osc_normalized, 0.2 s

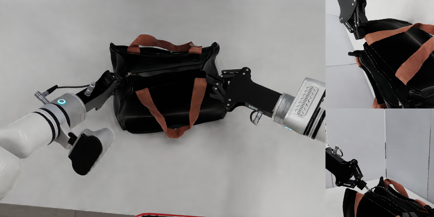R 402 -42 185, 40 89 -22, 91 -41 0, 4. L 384 140 181, 64 -46 -62, -46 42 -78, 2. Camera 104 30 1000, 27 2 -96, 9 -100 0

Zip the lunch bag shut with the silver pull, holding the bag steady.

[0.003, -0.002, 0.000, 0.000, 0.000, 0.000, 0.90, 0.003, -0.005, -0.006, 0.010, 0.005, -0.009, 1.00]
